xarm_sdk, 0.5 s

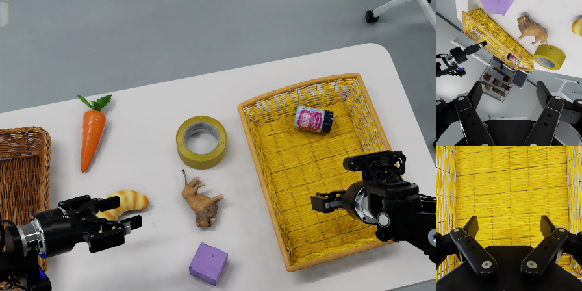R 400 -315 73, 47 7 -88, 2 -100 -7, 86. L 400 94 196, 25 -87 -42, 72 46 -51, 80. Camera 66 -1 1107, 42 -8 -90, -19 -98 0
right.set_servo_cartesian([400.3, -314.7, 72.8, -175.2, -28.0, -1.4])
right.set_gripper_position(838)
left.set_servo_cartesian([400.0, 94.0, 195.5, -129.4, 48.3, 164.8])
left.set_gripper_position(778)

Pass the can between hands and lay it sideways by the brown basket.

right.set_servo_cartesian([548.7, -313.2, 73.4, -172.3, -49.7, -21.4])
right.set_gripper_position(850)
left.set_servo_cartesian([400.1, 94.2, 195.6, -129.3, 48.3, 164.9])
left.set_gripper_position(781)
